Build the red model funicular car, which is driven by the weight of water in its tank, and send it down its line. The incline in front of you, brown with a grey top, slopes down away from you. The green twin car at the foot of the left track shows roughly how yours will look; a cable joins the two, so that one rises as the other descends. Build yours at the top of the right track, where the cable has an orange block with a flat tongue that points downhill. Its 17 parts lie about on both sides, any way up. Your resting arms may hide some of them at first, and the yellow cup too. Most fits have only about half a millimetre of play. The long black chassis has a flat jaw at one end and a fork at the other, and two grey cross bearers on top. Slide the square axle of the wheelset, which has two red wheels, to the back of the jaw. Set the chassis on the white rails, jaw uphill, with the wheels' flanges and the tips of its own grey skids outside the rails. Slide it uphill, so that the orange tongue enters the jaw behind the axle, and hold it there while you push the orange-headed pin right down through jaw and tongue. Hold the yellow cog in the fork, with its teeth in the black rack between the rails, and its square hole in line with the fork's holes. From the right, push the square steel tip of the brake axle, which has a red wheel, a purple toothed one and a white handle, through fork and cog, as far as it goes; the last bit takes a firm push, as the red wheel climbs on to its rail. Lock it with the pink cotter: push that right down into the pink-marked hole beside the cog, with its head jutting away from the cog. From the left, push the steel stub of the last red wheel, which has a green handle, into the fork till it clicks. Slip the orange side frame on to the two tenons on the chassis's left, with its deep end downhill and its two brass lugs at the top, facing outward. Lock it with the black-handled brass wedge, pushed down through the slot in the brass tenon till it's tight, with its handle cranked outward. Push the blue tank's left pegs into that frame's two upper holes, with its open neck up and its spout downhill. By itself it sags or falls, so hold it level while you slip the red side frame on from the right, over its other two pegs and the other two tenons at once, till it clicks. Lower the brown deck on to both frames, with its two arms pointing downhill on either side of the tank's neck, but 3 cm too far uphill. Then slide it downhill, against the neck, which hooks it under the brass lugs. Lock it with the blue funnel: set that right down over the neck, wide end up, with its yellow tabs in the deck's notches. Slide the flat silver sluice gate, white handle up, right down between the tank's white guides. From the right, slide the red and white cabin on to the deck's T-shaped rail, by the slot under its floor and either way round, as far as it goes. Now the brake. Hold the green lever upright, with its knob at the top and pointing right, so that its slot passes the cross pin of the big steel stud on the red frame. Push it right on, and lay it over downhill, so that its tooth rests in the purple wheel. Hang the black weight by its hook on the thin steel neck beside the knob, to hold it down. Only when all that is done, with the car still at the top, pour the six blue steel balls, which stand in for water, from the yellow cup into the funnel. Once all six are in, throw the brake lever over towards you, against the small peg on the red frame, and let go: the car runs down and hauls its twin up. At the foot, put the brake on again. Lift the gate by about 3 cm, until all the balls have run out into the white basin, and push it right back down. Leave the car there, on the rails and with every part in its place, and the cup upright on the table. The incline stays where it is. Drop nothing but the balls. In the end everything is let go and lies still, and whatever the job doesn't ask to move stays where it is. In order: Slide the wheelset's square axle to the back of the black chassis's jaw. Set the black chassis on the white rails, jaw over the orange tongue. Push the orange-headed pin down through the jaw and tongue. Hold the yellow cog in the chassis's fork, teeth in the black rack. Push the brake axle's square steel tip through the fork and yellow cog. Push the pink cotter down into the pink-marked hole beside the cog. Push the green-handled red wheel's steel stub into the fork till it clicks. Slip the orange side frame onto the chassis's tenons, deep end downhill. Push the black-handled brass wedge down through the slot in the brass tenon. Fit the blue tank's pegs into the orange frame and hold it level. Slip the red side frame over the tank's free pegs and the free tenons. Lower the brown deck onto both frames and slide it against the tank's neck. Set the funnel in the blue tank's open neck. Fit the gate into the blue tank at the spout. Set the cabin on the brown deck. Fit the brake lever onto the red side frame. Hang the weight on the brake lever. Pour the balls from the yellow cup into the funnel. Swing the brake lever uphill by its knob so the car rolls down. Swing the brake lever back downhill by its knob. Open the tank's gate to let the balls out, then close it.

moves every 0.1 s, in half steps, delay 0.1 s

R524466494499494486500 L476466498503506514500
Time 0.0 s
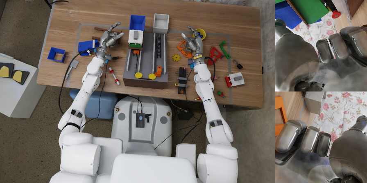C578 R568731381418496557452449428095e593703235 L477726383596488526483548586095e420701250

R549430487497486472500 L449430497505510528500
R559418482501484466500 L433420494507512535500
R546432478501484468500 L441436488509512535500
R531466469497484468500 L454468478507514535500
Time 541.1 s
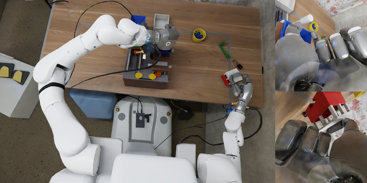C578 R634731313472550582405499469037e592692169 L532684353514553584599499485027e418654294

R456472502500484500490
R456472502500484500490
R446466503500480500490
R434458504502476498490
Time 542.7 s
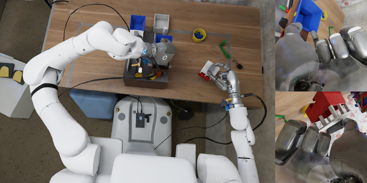C578 R590708316433550554436498423037e604681167 L523682329507567574599505487027e412649292

R454466504502484500490 L482510463494498505500
R454468504502484498490 L484518463494498505500
R444466505500480500490 L482524454492498505500
R432456506500476500490 L478530442491500507500
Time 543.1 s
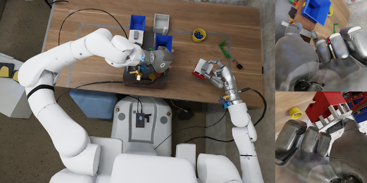C578 R581703316427550547445498416037e607680170 L520684321504570571599507488027e409648290

R456468506502484500490 L482524461492498505500
R454468506502482500490 L484528463492498505500
R444466505500478500490 L482538458490498505500
R432460506502476500490 L481546446491500507500
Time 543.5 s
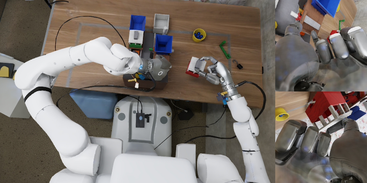C578 R571697317421550536457497410037e611679175 L517688313501574568599510488027e406648288

R452470504502484500490 L484532461492498505500
R452472503500484500490 L486534461492498505500
R442468503500480500490 L484540459492498505500
R436462504502476500490 L483546451490500505500
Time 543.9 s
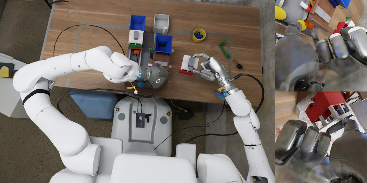C578 R561691318417550526469497405037e615678181 L514695305498577564599513489027e404650285

R452470504502482500490 L486536463492500503500
R470486505502490500490 L487532471494498503500
R478498504 L489530473494498503500
R480502502 L489528473494500505500
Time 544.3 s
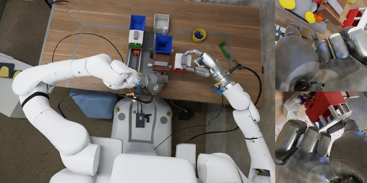C578 R552687319415550517479498402037e619677188 L511701299496579561598514488027e402653283

R482500502 L490524479
R484498500 L492518483e497518490
R488498499500498500490 L495516484496498500500e497516490
R490498499 L497514484
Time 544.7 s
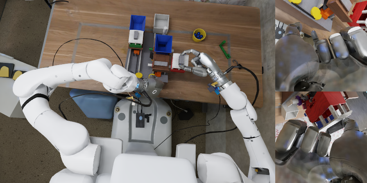C578 R549687319415550517479498402037e619678189 L510705295494580559598516488027e401655281

R490498501 L497514486496500502500
R488498501500496500490 L495514486
R490498499 L497512488
R496498500 L497508492
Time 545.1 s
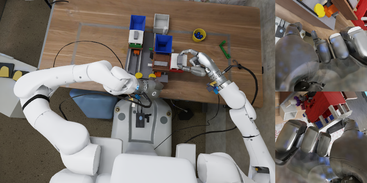C578 R548687319415550516480498402037e619678190 L509707293493581558598517488027e401656280

L498504496
hold
hold
R498498498
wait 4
R498500500
R496500500500500502490
hold
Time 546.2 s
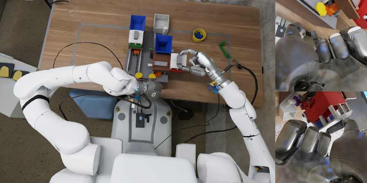C578 R547687319415550515481498402037e620678191 L509708293493582558598517488027e401657280

R498500502
R498500502
R496500502
R496500502
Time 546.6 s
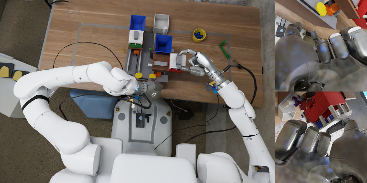C578 R546687319414550515481498402037e620678191 L509708293493582558598517488027e401657280

R496500502
hold
hold
hold
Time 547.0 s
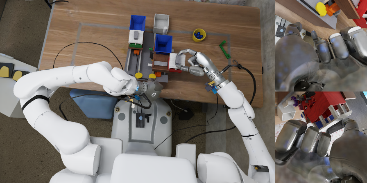C578 R546687320414549515481498402037e619678191 L509708293493582558598517488027e401657280

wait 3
R498500500
R496502500500500502490
R496502500
R496502500
R494500503
R490500503
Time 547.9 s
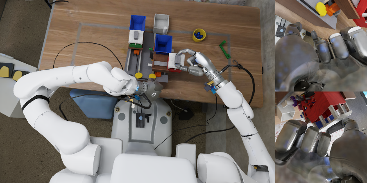C578 R545688320414549515481498402037e619678191 L509708293493582558598517488027e401657280

R488500501
R488500499
R494500501
hold
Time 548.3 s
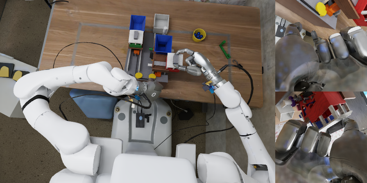C578 R543688320414549516481498402037e619679192 L509708293493582558598517488028e401657280

hold
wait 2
R492500501
R484500501
R480500500
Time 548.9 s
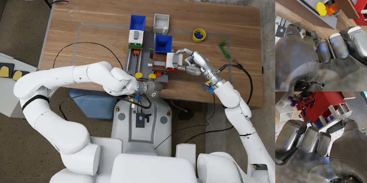C578 R542688320414549516481498402037e620679193 L509708293493582558598517488028e401657280

R478500500
R486500499
R488500499
R486500501
